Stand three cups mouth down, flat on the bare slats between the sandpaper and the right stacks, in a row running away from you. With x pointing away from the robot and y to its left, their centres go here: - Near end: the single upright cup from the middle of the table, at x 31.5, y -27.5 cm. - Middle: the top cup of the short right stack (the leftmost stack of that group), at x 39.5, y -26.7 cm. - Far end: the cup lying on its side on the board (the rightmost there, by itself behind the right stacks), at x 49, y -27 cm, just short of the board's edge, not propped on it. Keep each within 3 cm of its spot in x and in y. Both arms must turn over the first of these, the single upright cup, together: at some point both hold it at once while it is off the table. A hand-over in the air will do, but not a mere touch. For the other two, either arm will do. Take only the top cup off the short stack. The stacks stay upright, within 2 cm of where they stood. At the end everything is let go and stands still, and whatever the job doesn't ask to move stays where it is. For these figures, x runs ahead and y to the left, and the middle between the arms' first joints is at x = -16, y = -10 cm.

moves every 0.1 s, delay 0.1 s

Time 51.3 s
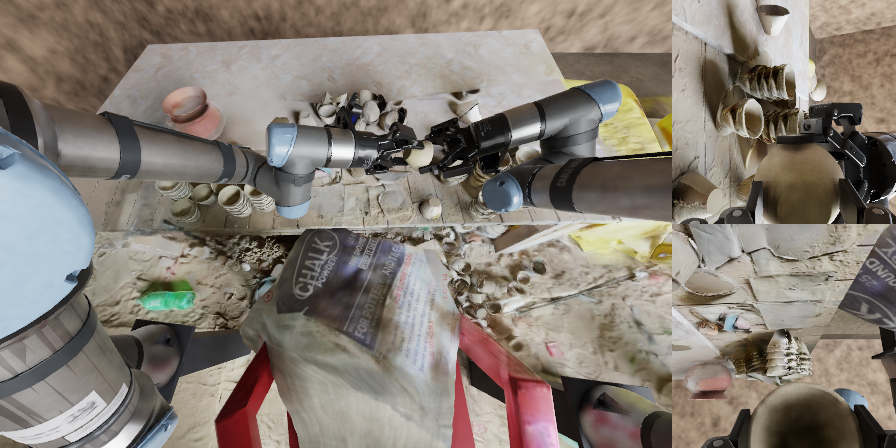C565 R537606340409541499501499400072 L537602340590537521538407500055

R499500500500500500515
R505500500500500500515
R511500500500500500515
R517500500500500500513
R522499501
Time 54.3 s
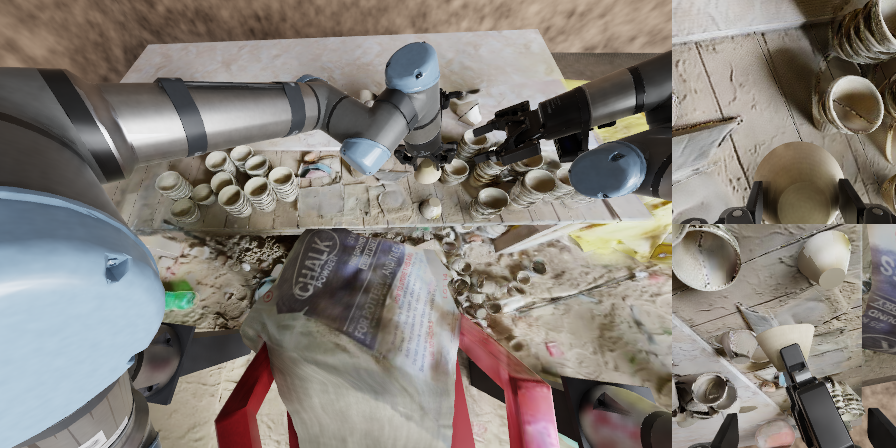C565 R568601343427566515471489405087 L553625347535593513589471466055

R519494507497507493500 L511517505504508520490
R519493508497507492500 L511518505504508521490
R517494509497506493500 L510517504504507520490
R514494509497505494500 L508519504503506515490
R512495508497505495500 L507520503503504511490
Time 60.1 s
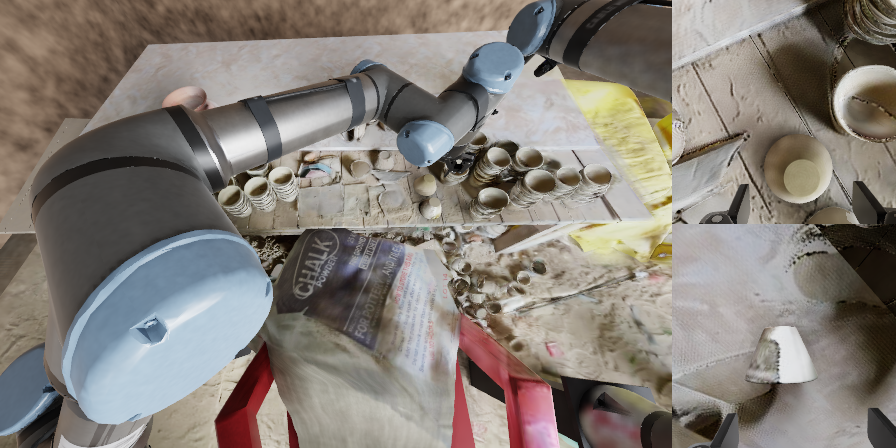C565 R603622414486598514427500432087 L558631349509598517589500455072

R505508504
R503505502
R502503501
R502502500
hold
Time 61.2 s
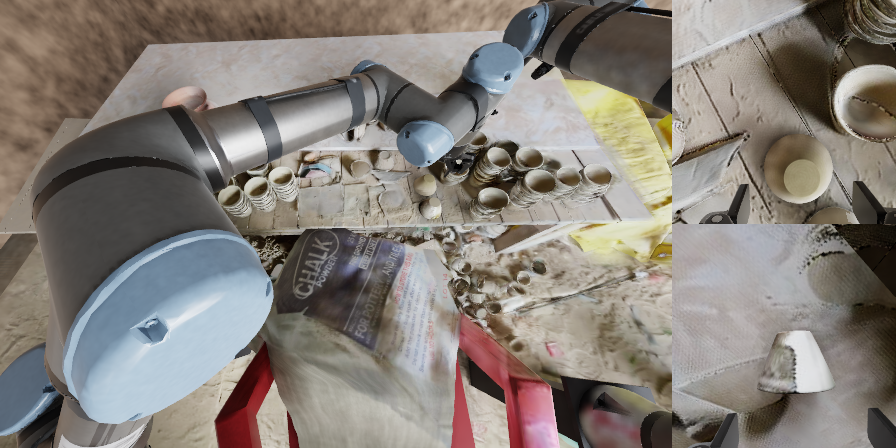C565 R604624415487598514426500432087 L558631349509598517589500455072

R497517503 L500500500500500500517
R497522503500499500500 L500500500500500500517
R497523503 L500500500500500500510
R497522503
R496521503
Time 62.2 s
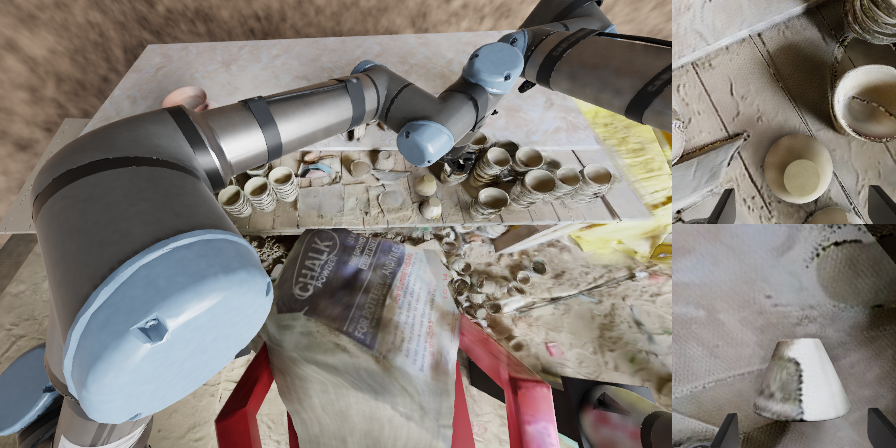C565 R604635416487598514427500432087 L558631349509598517589500455088

R497513502500499499500
R497512502
R497511501
R497509502
R497508502
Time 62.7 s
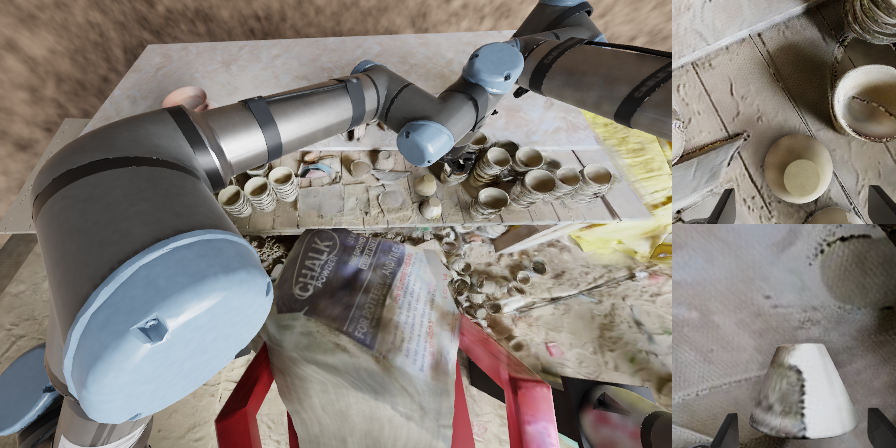C565 R603638417488598513427500431087 L558631349509598517589500455088

R498507501
R498506501
R498505501
R498505501
R498505501
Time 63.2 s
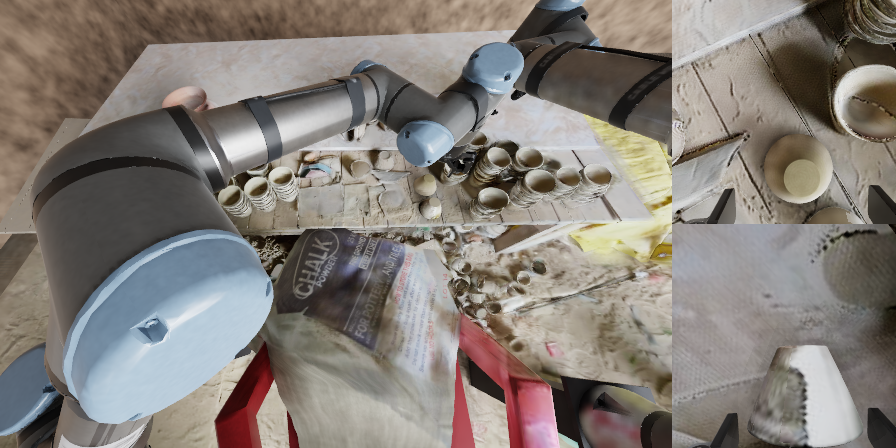C565 R603640417488598514427500431087 L558631349509598517589500455088

R498505501
R498505501
R498505501
R498504501
R498504501
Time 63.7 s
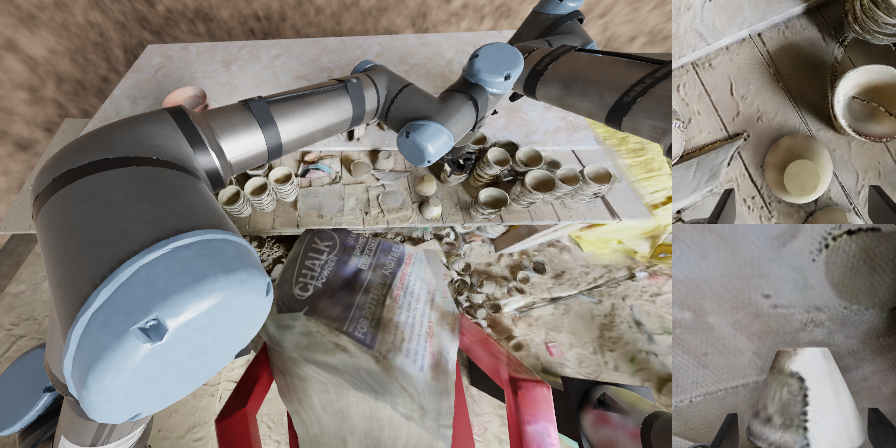C565 R603642417488598513427500431087 L558631349509598517589500455088

R498504501
R498505501
R498505501
R498504501
R498503501
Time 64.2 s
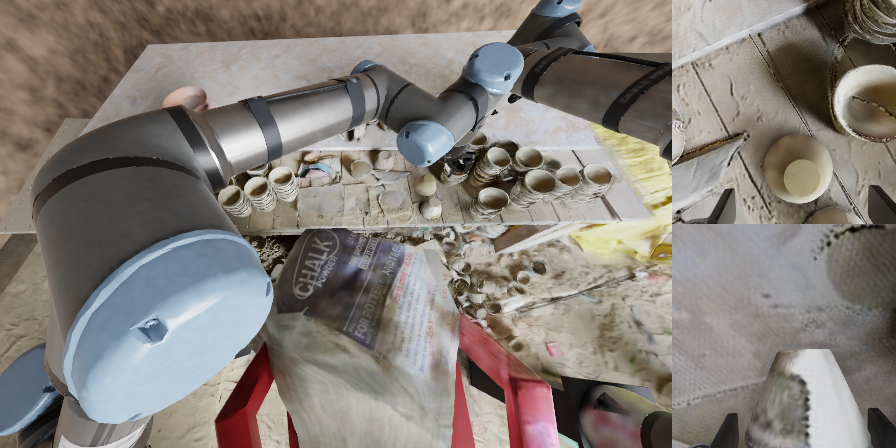C565 R603643417488598513427500431087 L558631349509598517589500455088

R498502500
R498500500500500500460
R498499500500500500460
R499499500500500500460
hold
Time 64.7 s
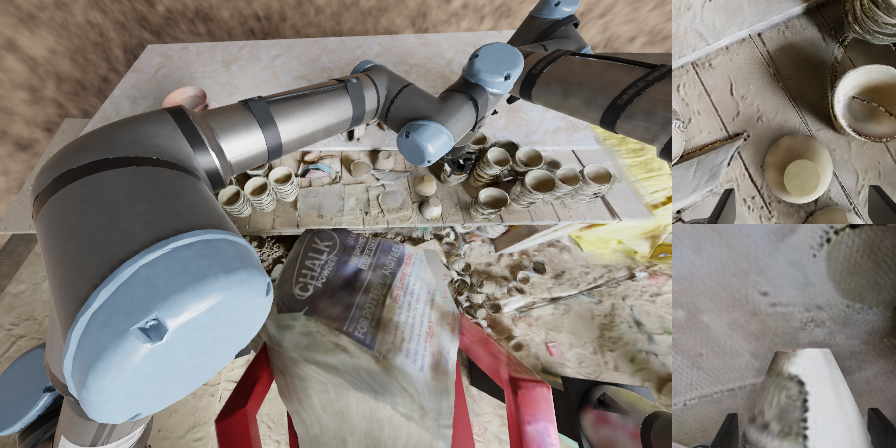C565 R602643417488598513428500431075 L558631349509598517589500455088

R500500500500500500460
R500500500500500500460
R501500500500500500460
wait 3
R500494500
R500488500
R500484500
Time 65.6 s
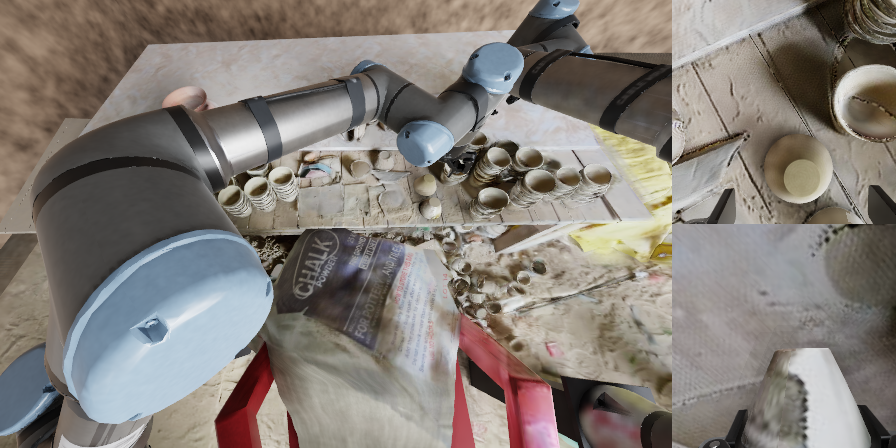C565 R602643417488598513428500431075 L558631349509598517589500455088

R498480499500505501490 L497495501500498496500
R497478497499510503490 L494490502500496493500
R495480496499514504490 L492486503500495490500
R494480494498517504490 L491479505500493488500
R493481493498519505490 L490478505500493486500
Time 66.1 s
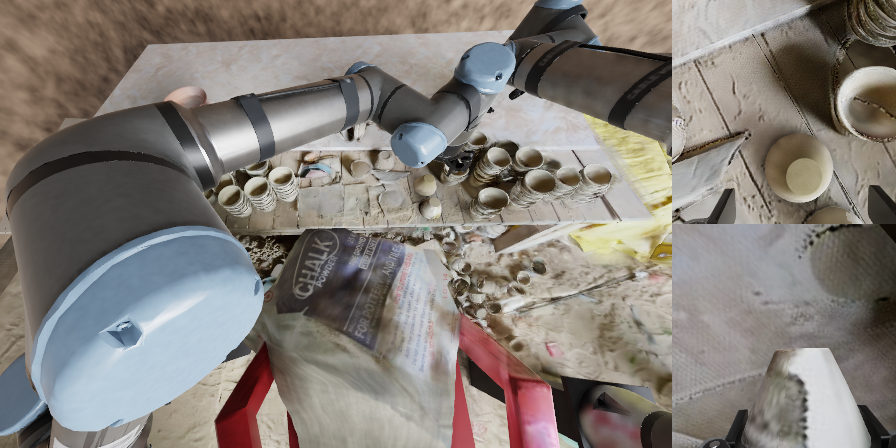C565 R602638417487598513422498437075 L557629349514598517591495458088

R493482493498519504490 L490478505500493486500
R492482493498519505490 L489477505500492486500
R492482492498520505490 L489477505499492485500
R492483493498519505490 L489478504499492486500
R492482493498519505490 L489477504499492486500
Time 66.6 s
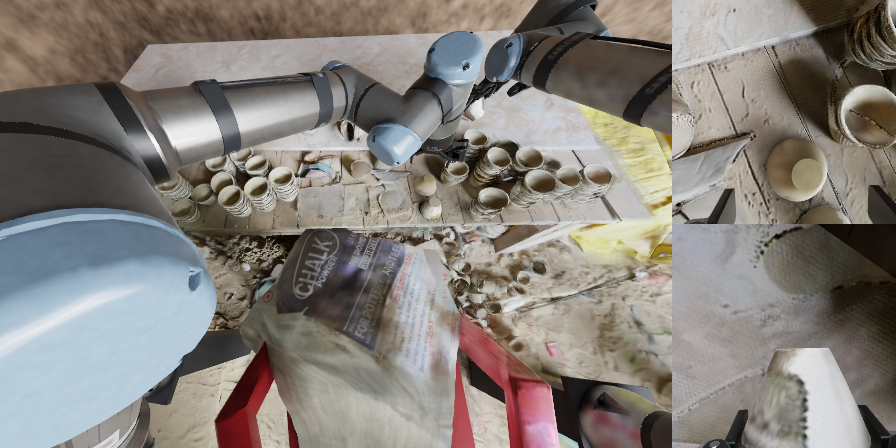C565 R600634414485598514411493454075 L554624350526595518592481466088

R491482493498520505490 L489477504500492485500
R492482493498519504490 L489477504500493486500
R492482493498519505490 L489477505500493486500
R492482492498520505490 L489476505500492485500
R492482493498519505490 L489478505500493486500
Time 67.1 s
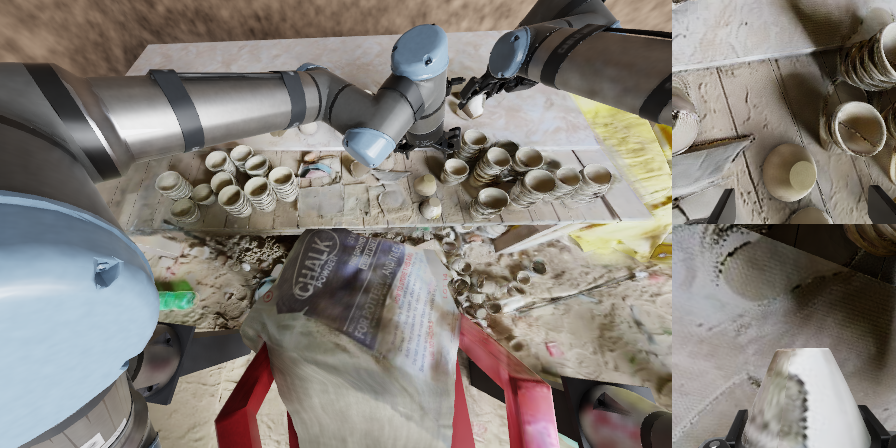C565 R598629412484598514404488473075 L550618352538590520591468473088

R492482493498519505490 L489477505500492486500
R492482493498519505490 L489477504500492485500
R492482493498518505490 L489478504500493486500
R492482493498519505490 L489477504500492486500
R492481493497520505490 L488477504500492485500
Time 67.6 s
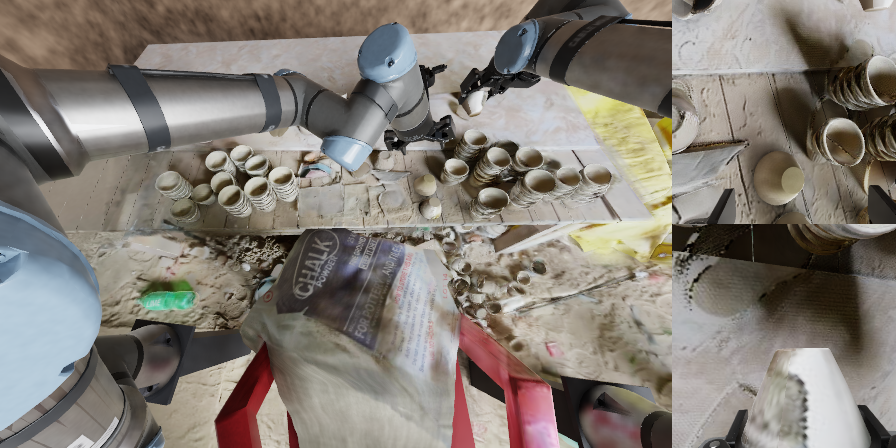C565 R596625410482597515402483493075 L547612353549584523587455480088

R493482494497519505490 L489477504499493486500
R494481494497519505490 L489477505499492486500
R494481494497520505490 L488476505499492485500
R495482495497519505490 L489477505500493486500
R495481496497519505490 L489476504500492485500
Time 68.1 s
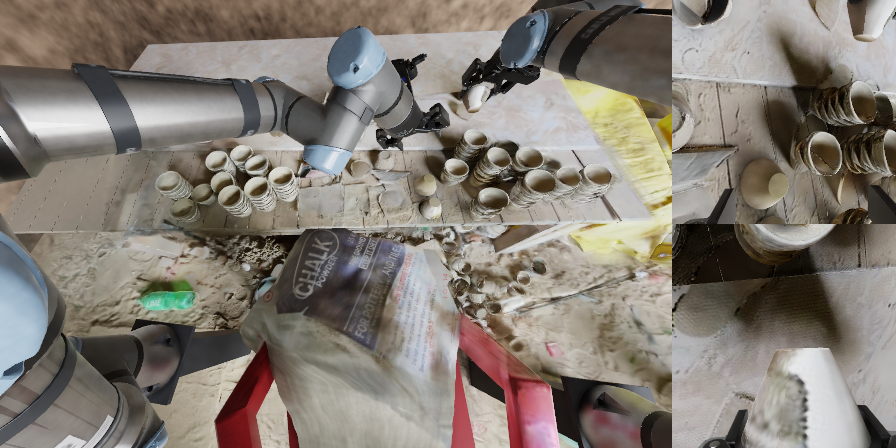C565 R594620409480597516403478514075 L544606354559576527581442488088

R495480496497520506490 L490476504500492485500
R496481496497518505490 L491477503500493486500
R496480497497519506490 L492476503500493486500
R497480497496520506490 L493475503500492485500
R497481498496518505490 L495476502500493486500
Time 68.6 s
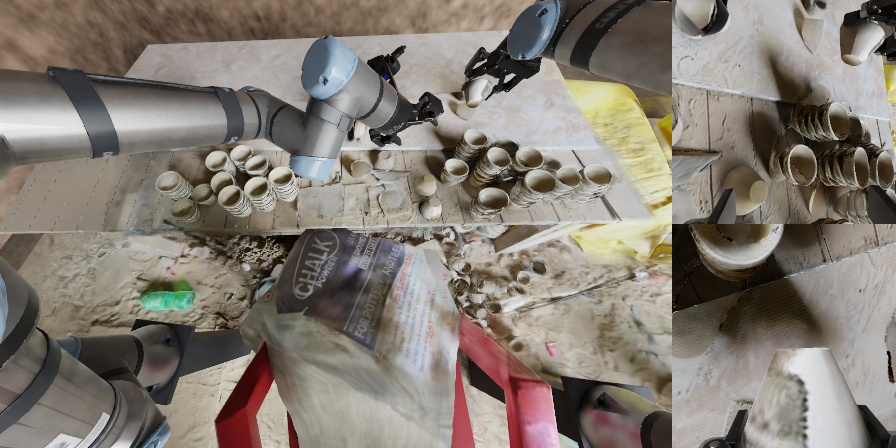C565 R593615408478596517410474533075 L541600355567567531572431494088

R498480498496519505490 L496475502500492486500
R499478500496519505490 L497474501500492486500
R500479500497518505490 L498475501500493486500
R500483500498514504490 L499480501500495490500
R500488500499509503490 L499485500500497493500
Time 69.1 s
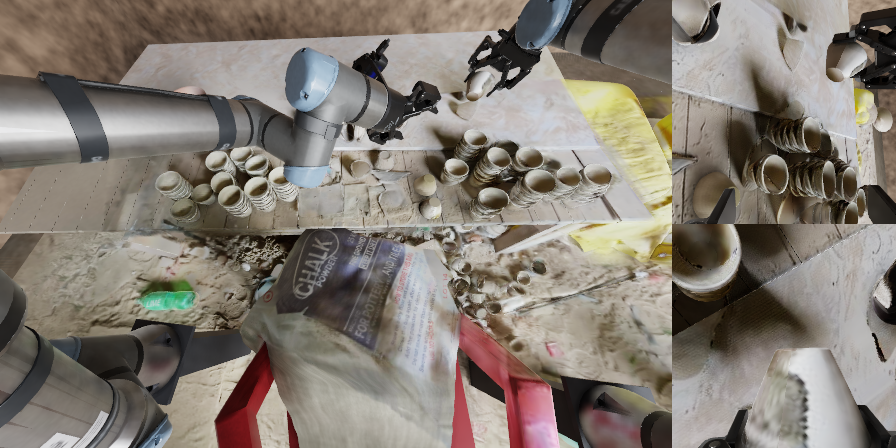C565 R593610407477596517419471551075 L541594356573557537562421499088

R500491500500505502490 L499490500500498496500
R500494500500503501490 L499493500
R500495500 L499495500
R500496500 L499496500
R500497500 L499497500
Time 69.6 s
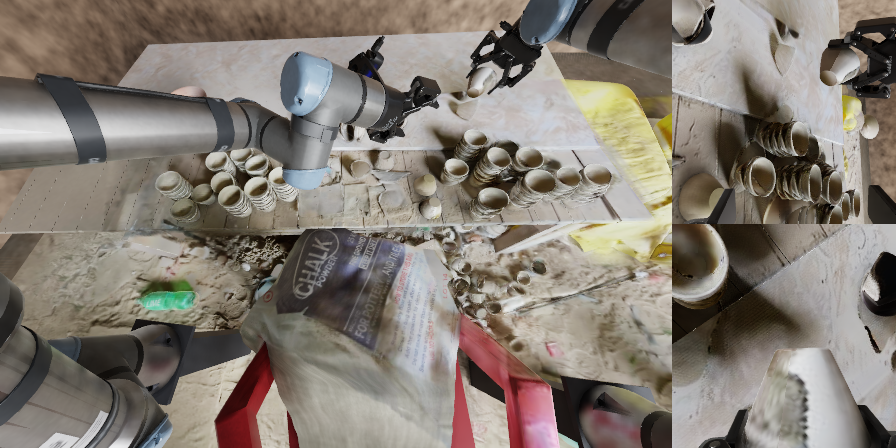C565 R593609407476596518422471555075 L540592356574555538559419500088

R500498500 L500498500
hold
hold
hold
R498501499500500501490
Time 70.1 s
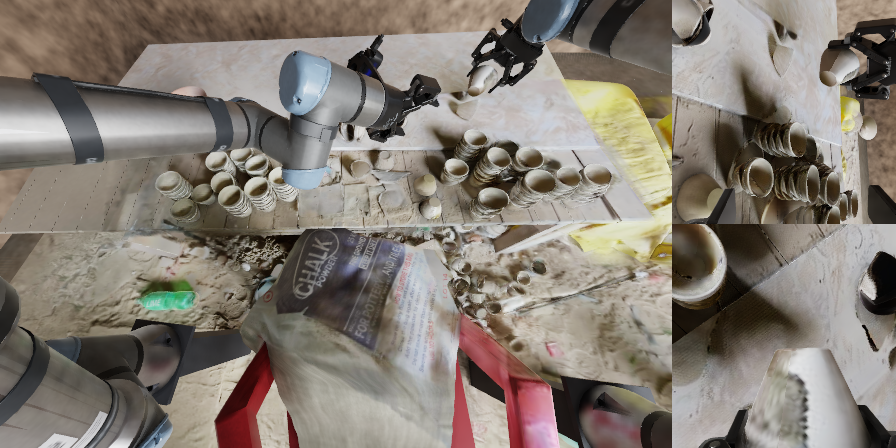C565 R593608407476595518422470555075 L540591356575555538559419500088

R492502495499503503490
R483502490497507507490
R472502483495512511490
R460502475492517515490
R451502467490521519490
R443501459487524522490
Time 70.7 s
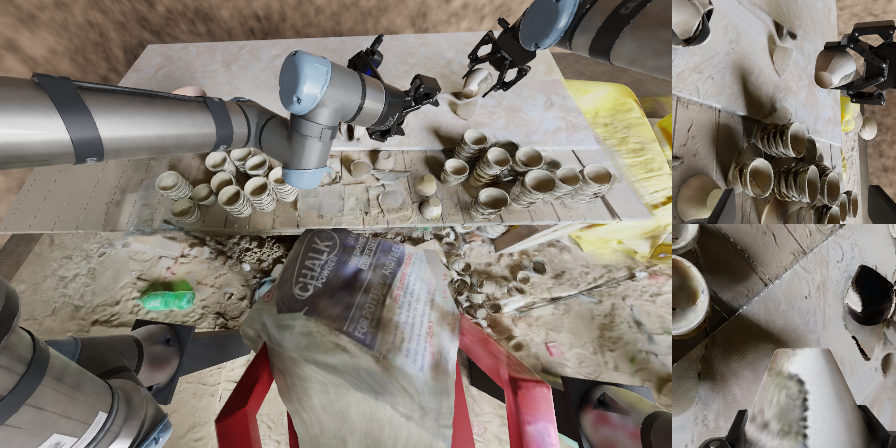C565 R586608403469593517432466565075 L540591356575555538559419500088

R438500451483526525490
R436498444480527527490
R435496438477528527490
R437494433475527527490
R440492430473526526490
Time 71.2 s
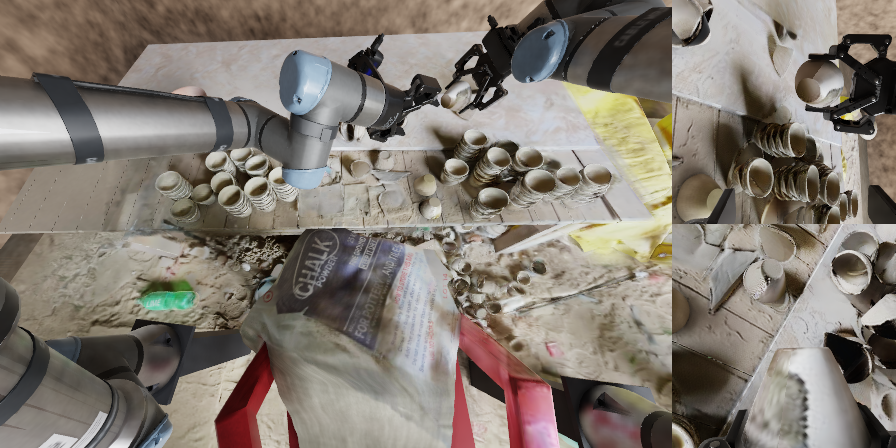C565 R567608387449585512463466587075 L540591356575555538559419500088

R445490429472524524490
R452489431472521522490
R459489435473518520490
R466490442475515517490
R473491451479512513490
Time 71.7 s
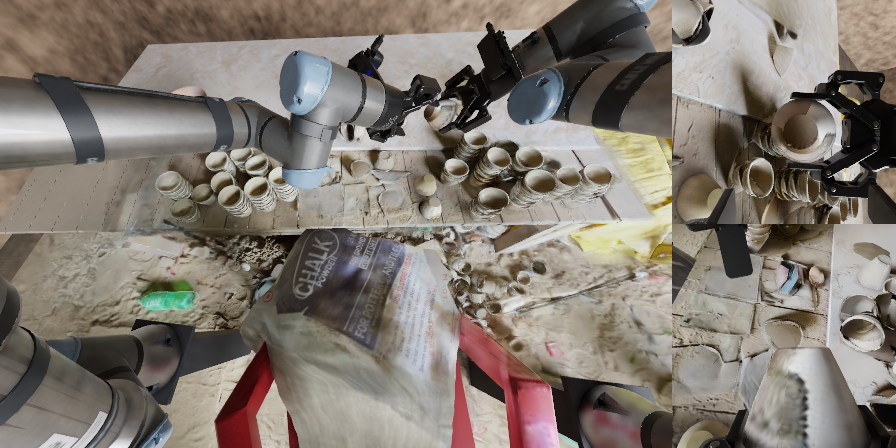C565 R552605367431573503491487599075 L540591356575555538559419500088

R481493463484508509490
R488495476490505506490
R493497486494503503490
R496499493497501502490
R497500496
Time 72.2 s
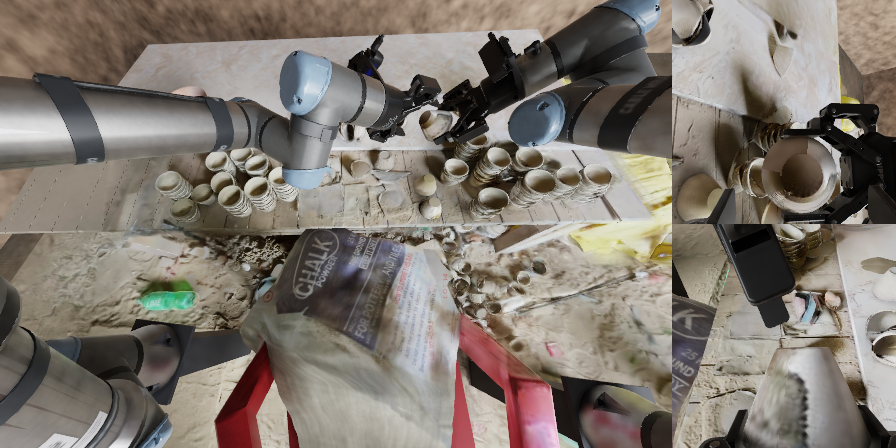C565 R548603359426567499499499600075 L540591356575555538559419500088

R498500498
R498501499
hold
hold
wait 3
L503502502500500500484
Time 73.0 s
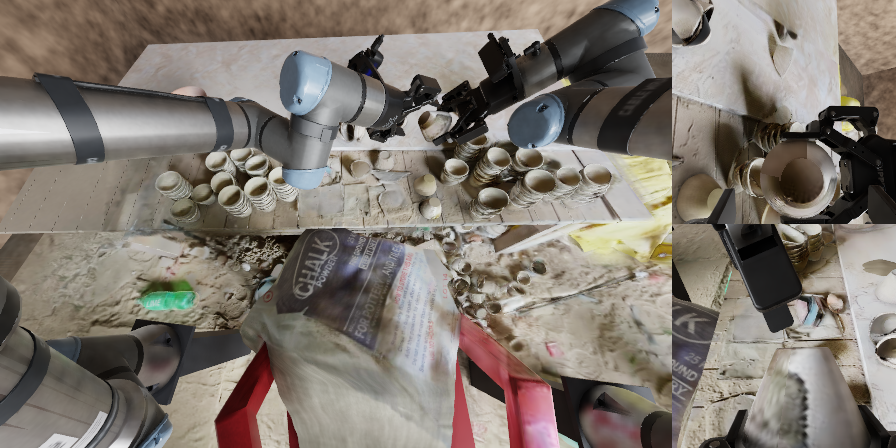C565 R547603358425567499499500600075 L540591356575555538559419500088

L505504503500500500484
L508505504500500500484
L509505504
L510505504500500500490
L509505503
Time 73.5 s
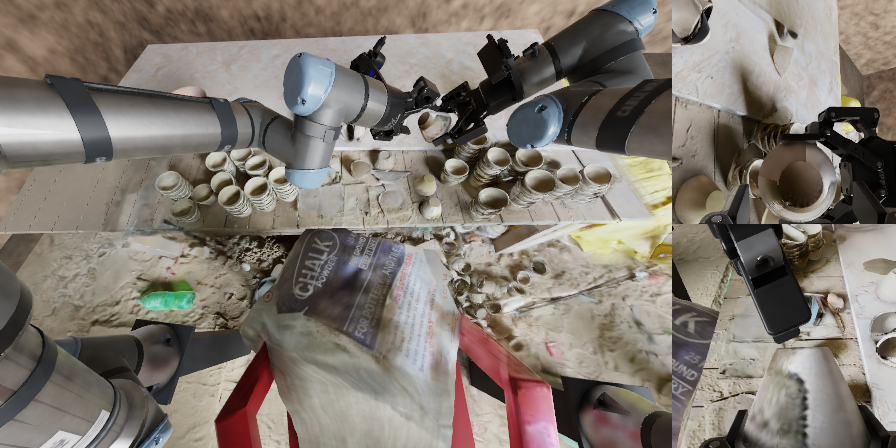C565 R547603358425567499499500600075 L542592357575555538559419500072

L509505503
L508505503
L507504503
L506504503
L506503502
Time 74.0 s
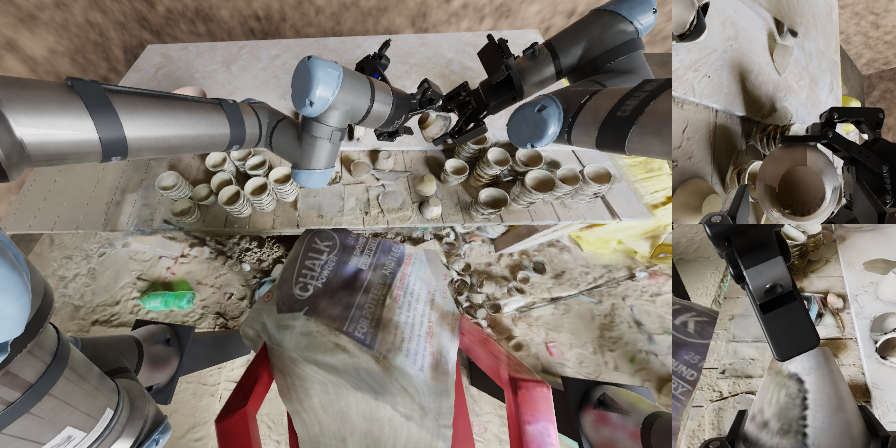C565 R547603358425567499499500600075 L544594357575555538559419501072

L505503502
L505502502
L505502502
L505502502
L504502502
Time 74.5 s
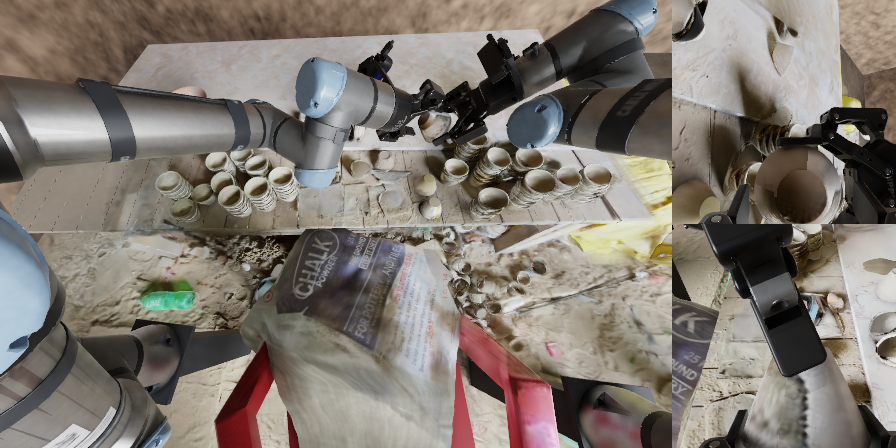C565 R547603358426567499499500600075 L546595358575555538559419501072

L504502501
L504502501
L504502501
L504502502
L504502502
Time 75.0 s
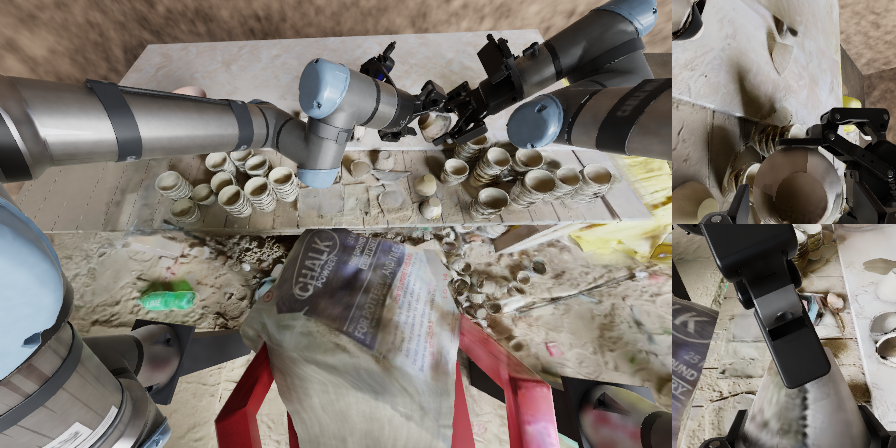C565 R547603358426567499499500600075 L547595358575555538559419501072

L504502502
L503502501500500500460
L503501501500500500460
L502501500500500500460
hold
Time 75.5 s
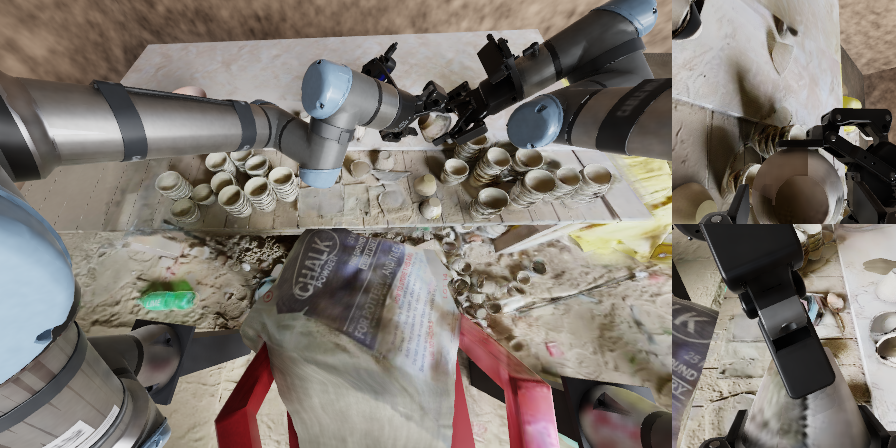C565 R547603358426567499499500600075 L547596359575555538559419501065

L501500500500500500460
L501500500500500500460
L501500500500500500460
L501500500500500500460
R499499499500500500514
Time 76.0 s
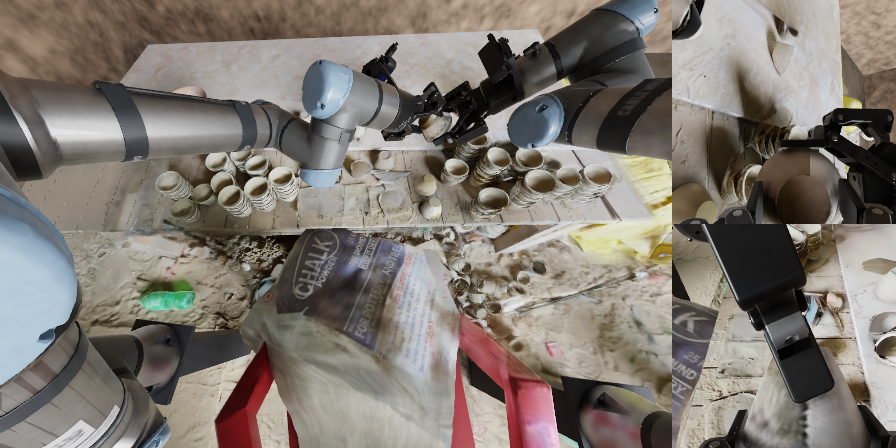C565 R547603358426567499499500600075 L547596359574555538559419501054

R499499499500500500512
R505499499500500500513
R511499499500500500513
R517499499500500500510
R522500500
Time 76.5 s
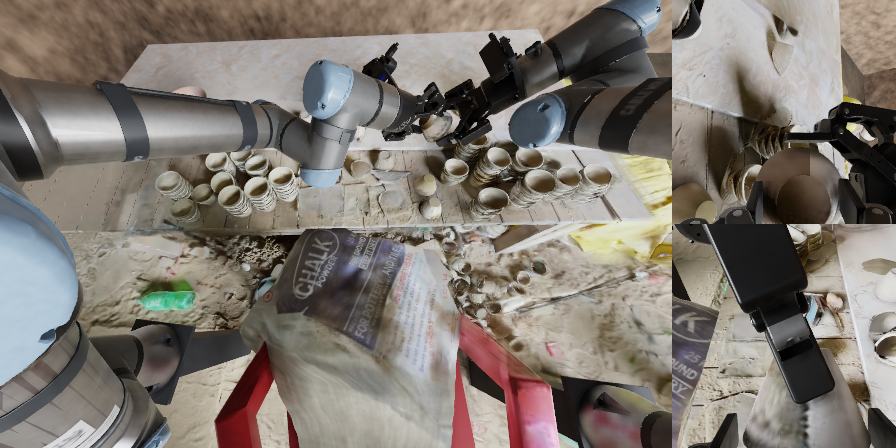C565 R549603358426567499499500600087 L548596359574555538559419501054

R520500500
R519498499 L502505502503506503490
R518497498 L505510504505511507490
R515496497 L505512504506512508490
R515495496 L506515506508515510490
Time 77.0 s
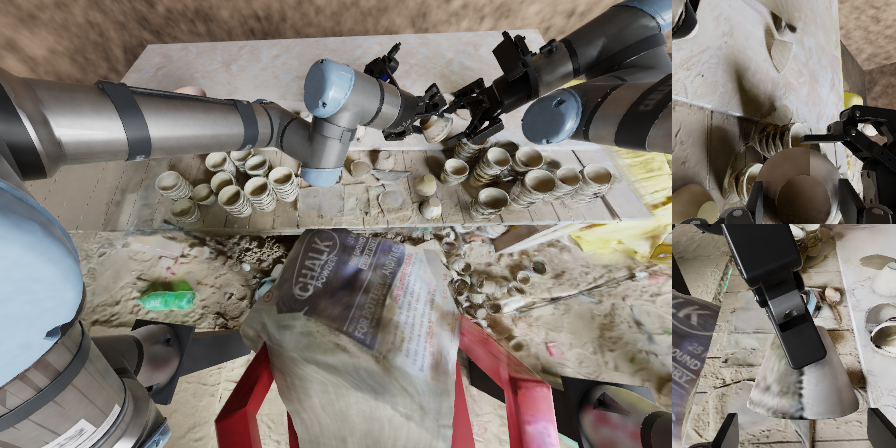C565 R555602358426567499499500600087 L549597359575556536562421495054

R515495496 L507517507509517512490
R514495496 L506515507508516511490
R515495496 L507517507508517511490
R515494496 L507518508509518512490
R514495496 L506516507508516511490
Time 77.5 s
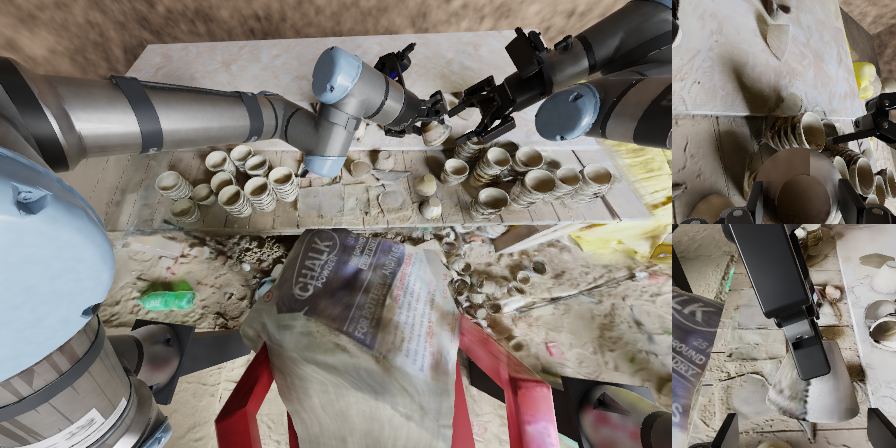C565 R559601357426567499499500600087 L551602361573562528568430478054

R514495496 L507517507509517511490
R515495496 L507518507509518512490
R514495496 L506516507508516511490
R515495496 L506517507508518512490
R515494496 L507518508509519512490
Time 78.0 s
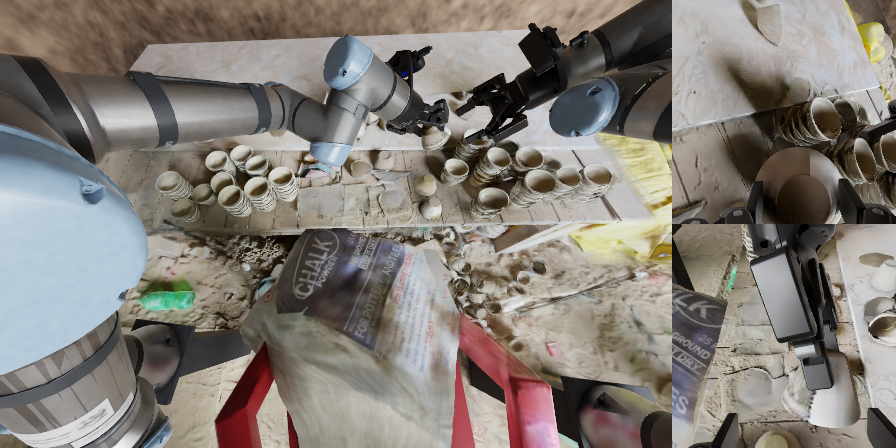C565 R563599356426567499499500600087 L553607363570568521570441460054

R514495496 L506516506508516511490
R514495496 L507517507508517511490
R515495496 L507518507509518512490
R514495496 L507516506508516511490
R515495496 L507517506509518512490
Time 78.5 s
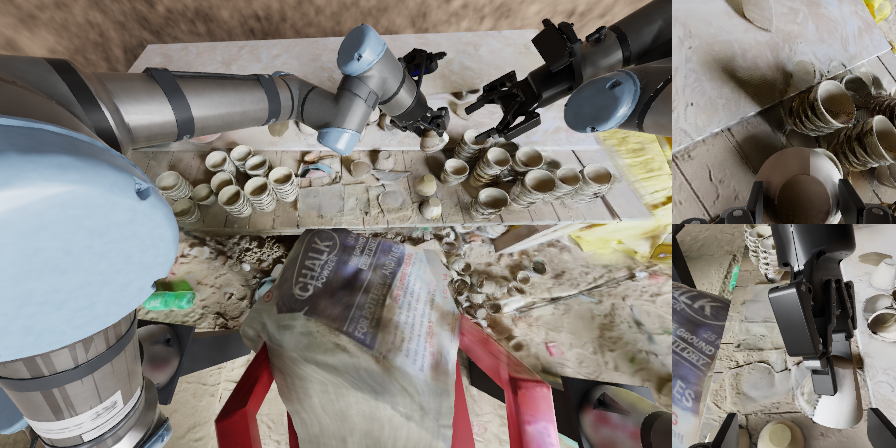C565 R567597355426567499499500600087 L555612365564575515567454442054

R515495496 L507518507509519512490
R514495496 L506516506508516511490
R514495496 L507518506508517511490
R515494496 L507519507509518512490
R513495497 L507517506508516511490
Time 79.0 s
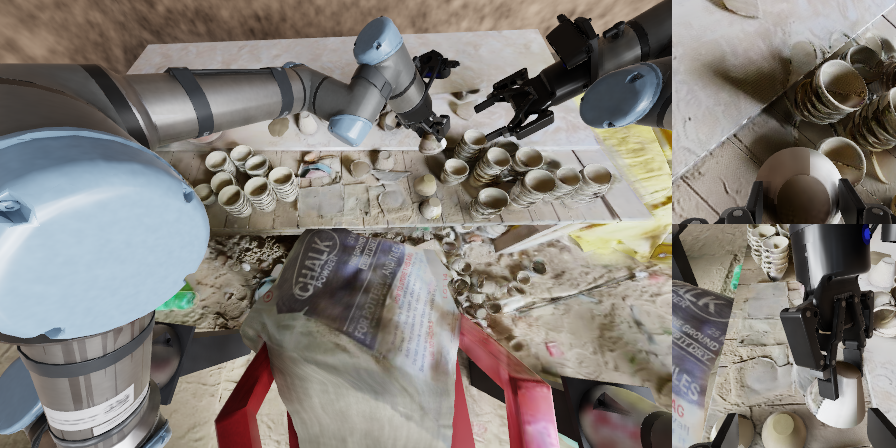C565 R572595354426567499499500600087 L557617367558581511560467427054

R515495496 L507517506509518512490
R515495496 L507518507509519512490
R514495496 L506516506508517511490
R514494496 L507517507508517512490
R514492496 L507518507509518512490
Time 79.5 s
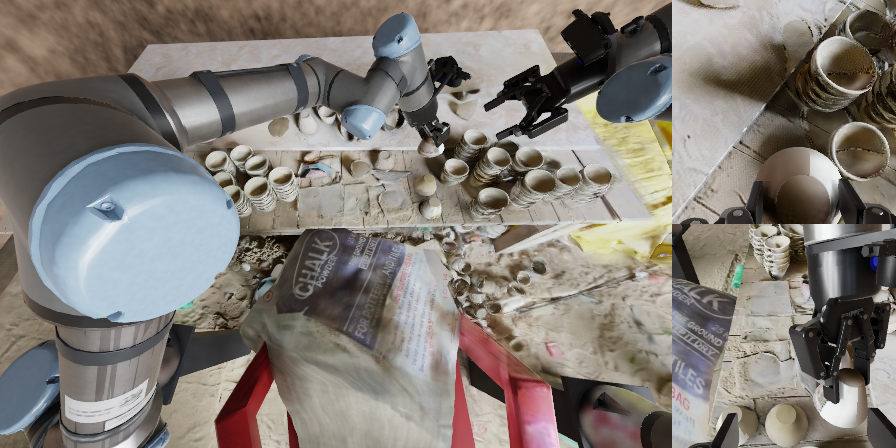C565 R576594352426567499499500600087 L559622369549586509549481415054

R512492497 L507516506508516511490
R511490497 L507518506509518512490
R510487498 L506519506509519513490
R508488499 L505517505508516511490
R506488499 L504518504506513509490
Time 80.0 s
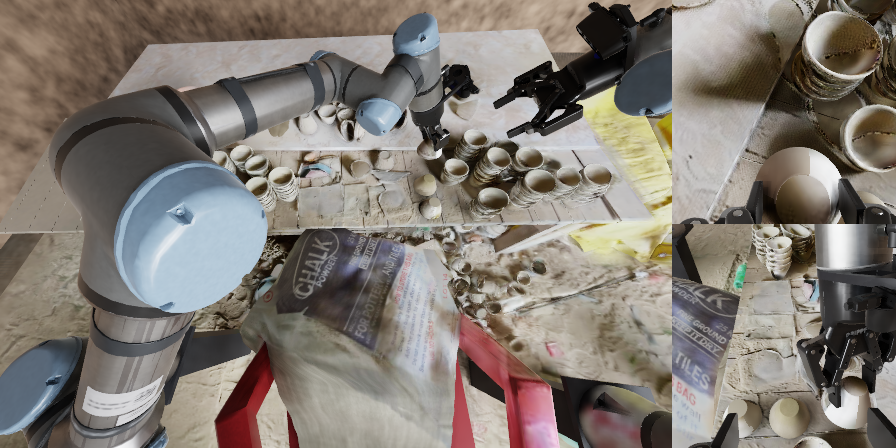C565 R579591351426567499499500600087 L561628371540591509534495406054

R504490500 L503520503504509506490
R502491500 L503522503503506504490
R502491500 L502524502502505503490
R501491500 L502524502502504503490
R501492500 L502523502502504502490
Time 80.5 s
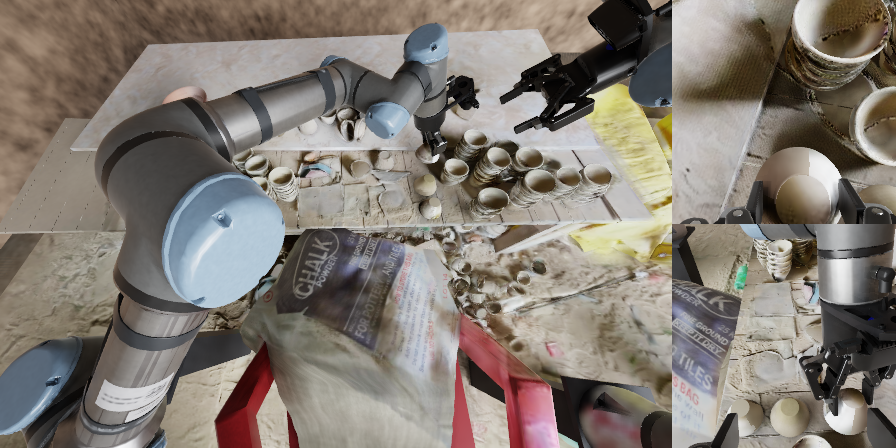C565 R580588351426567499499500600087 L562634372536593510526500404054

R501488500 L502520502502503502490
R502484500 L501518501
R502481500 L501514501
R502478500 L500512501
R502483500 L500508500
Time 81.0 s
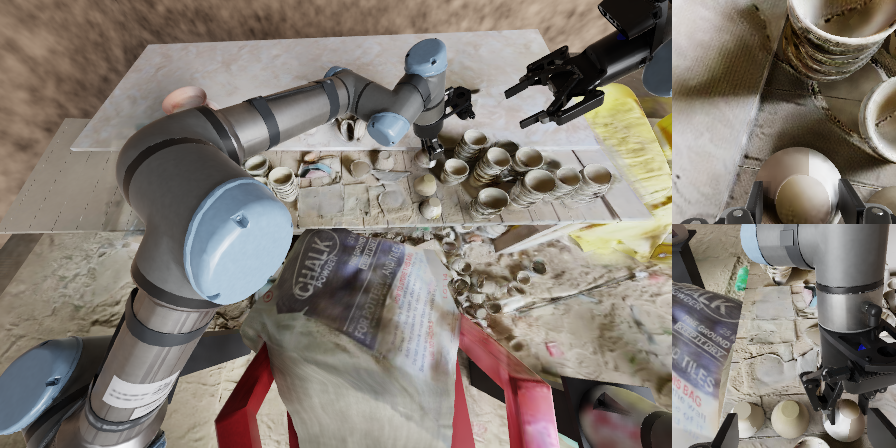C565 R581584351426567499499500600087 L563639372534593510524502403054

R501488501 L500506500
R501493501 L500504500500500500517
R500496501 L500503500500500500517
R500498500 L499496500500500500517
L499489499500500500517
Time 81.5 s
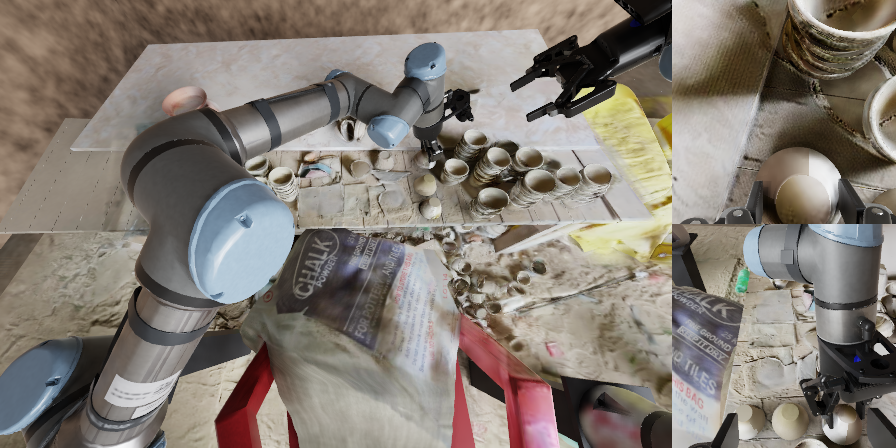C565 R581581351426567499499500600087 L563640372534593510524502403054

L499483499500500500517
L499478499500500500505
L499473500
L500472500
L500472500
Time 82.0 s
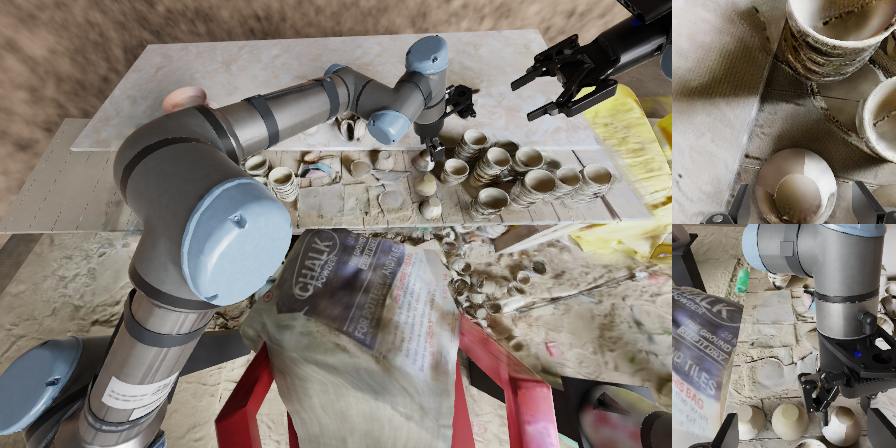C565 R581581351426567499499500600087 L563636372534593510524502403071

L500476501
L499477500500500500517
L499479500500500500517
L498480500500500500517
L498480500500500499517
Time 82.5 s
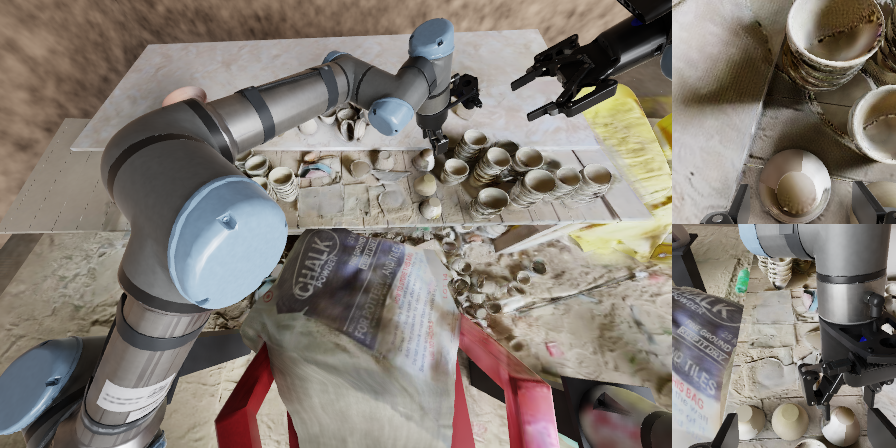C565 R581581351426567499499500600087 L562630372534594510524502403078

L498481500500500499510
L498482500
L498484501
L498486501
L498487501
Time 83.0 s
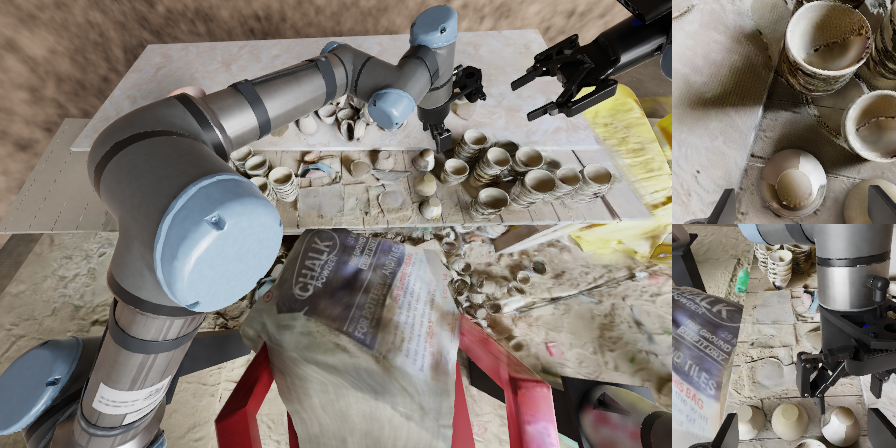C565 R581581351426567499499500600087 L562626371534593510524501403088

L498487501
L498488501
L498488501
L499489501
L499490501
